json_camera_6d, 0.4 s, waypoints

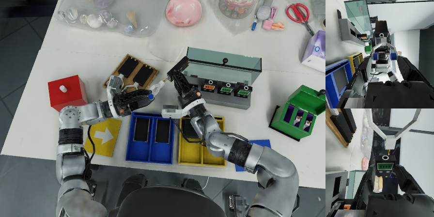R 38 -93 612, -46 -84 28, -7 -28 -96, 40. L -38 -35 598, 96 -30 1, -7 -26 -96, 54. Camera 692, 0 -35 -94
{"right": {"position": [0.038, -0.093, 0.612], "rotation": [-0.885, 0.460, -0.066, -0.072, -0.276, -0.958], "gripper": 0.040}, "left": {"position": [-0.038, -0.035, 0.598], "rotation": [-0.287, -0.920, 0.268, -0.074, -0.258, -0.963], "gripper": 0.054}}

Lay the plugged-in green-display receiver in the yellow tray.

{"right": {"position": [0.039, -0.094, 0.612], "rotation": [-0.888, 0.457, -0.054, -0.082, -0.273, -0.959], "gripper": 0.029}, "left": {"position": [-0.031, -0.040, 0.603], "rotation": [-0.280, -0.922, 0.268, -0.066, -0.260, -0.963], "gripper": 0.043}}
